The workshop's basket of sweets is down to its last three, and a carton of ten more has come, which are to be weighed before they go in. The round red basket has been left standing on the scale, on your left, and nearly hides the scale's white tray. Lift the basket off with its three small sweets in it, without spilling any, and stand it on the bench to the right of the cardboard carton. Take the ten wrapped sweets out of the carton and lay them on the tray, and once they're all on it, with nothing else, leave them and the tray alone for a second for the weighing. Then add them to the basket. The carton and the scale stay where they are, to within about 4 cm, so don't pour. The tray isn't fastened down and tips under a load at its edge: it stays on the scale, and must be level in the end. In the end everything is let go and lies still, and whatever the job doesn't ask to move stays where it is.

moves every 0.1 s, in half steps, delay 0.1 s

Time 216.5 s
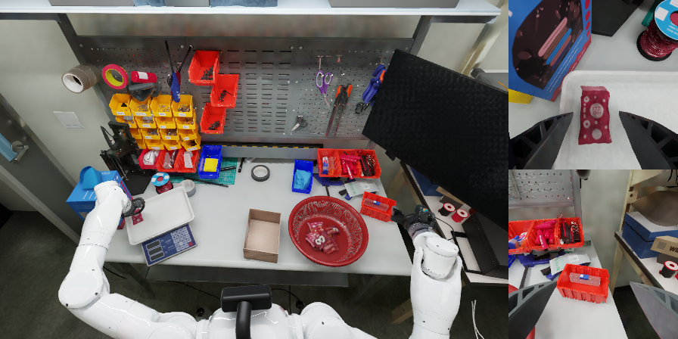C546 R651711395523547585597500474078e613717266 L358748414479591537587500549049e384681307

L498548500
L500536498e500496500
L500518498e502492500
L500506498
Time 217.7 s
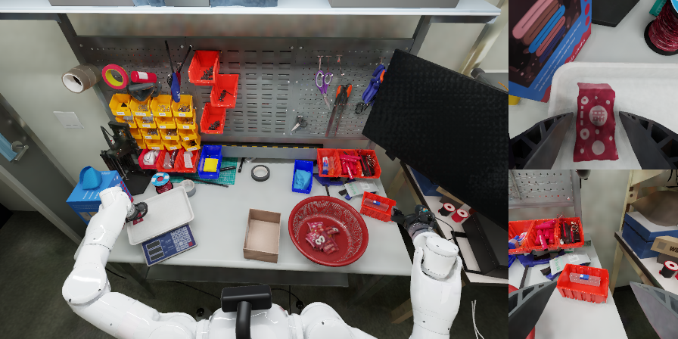C546 R651711395523547585597500474078e613717266 L358754415479590537587500549039e384682308

L499502496498500500462
L499502496498500500464
L499502496500500500464
L497502496500500500464
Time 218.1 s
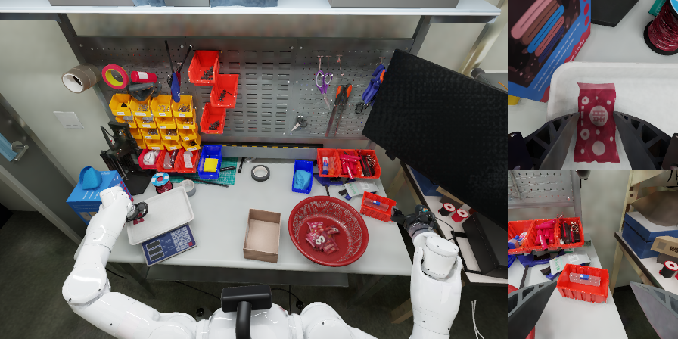C546 R651711395523547585597500474078e613717266 L358754415479590537587500549036e384681308

hold
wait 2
L499482496500500502490
L501460496503500504490
L520426497509504505490
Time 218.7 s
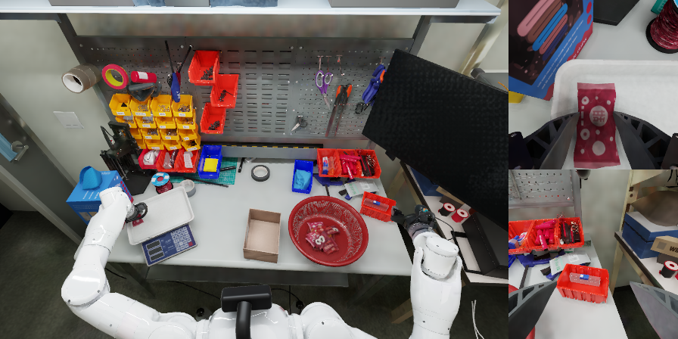C546 R651711395523547585597500474078e613717266 L357752413478590536587502549036e383681306

L538404498513506504490
L581410497514514502490
L613426495512522502490
L638456490508526501490
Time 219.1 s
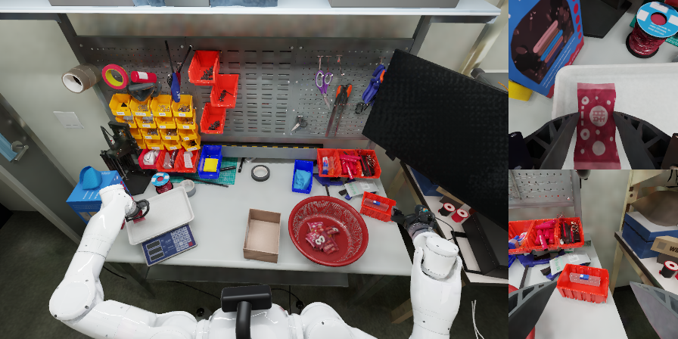C546 R651711395523547585597500474078e613717266 L371738410479588543591501542036e381679300

L646474491506528501490
L650488489502530500490
L650488489502528500490
L648488489504528499490
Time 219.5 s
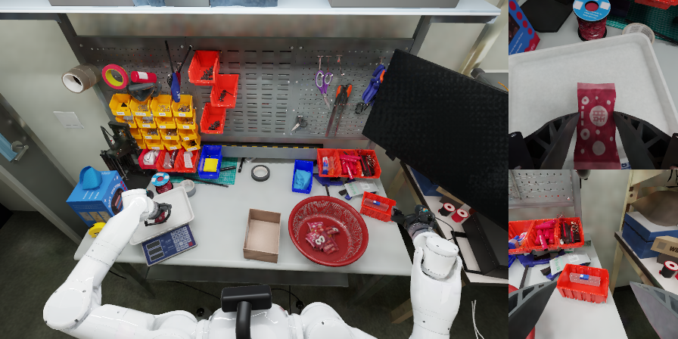C546 R651711395523547585597500474078e613717266 L400737407488587547597501524036e381678298

L650488489504528499490
L650490487502528500490
L650490487502530502490
L650490487504530501490
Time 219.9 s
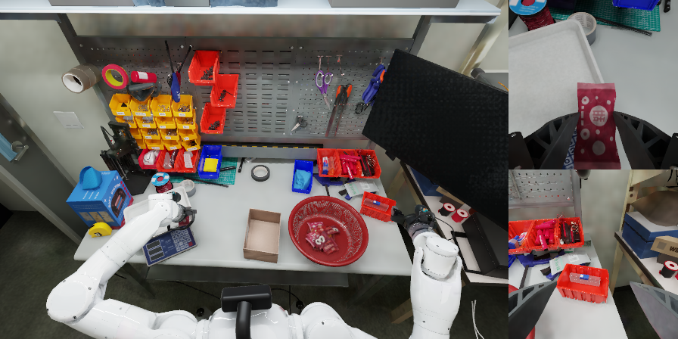C546 R651711395523547585597500474078e613717266 L429736404497587549600500505036e384673303

L652492486502528500490
L651494484502528500490
L651494484502530500490e542478562
L651496482502530500490e549482567
